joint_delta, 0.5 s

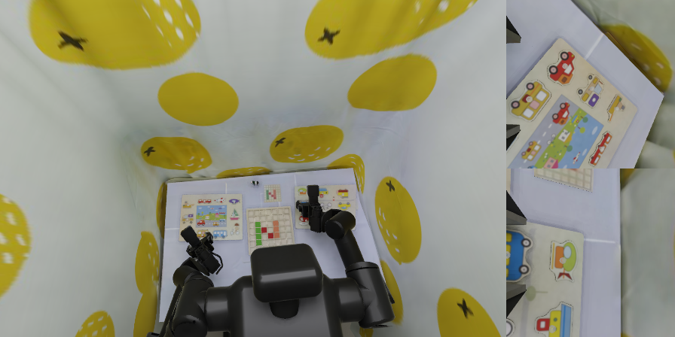R joints 7 -20 7 -123 -59 66 -47, 389 -197 55, 57 0 -82, 0 -100 0, 59. L joints 43 28 4 -144 72 30 71, 239 306 91, 47 33 -82, 58 -82 0, 79. Camera 51 57 1249, 41 -1 -91, -7 -100 -2

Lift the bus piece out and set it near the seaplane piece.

R507490528534543450539457 L500500500500500500500501
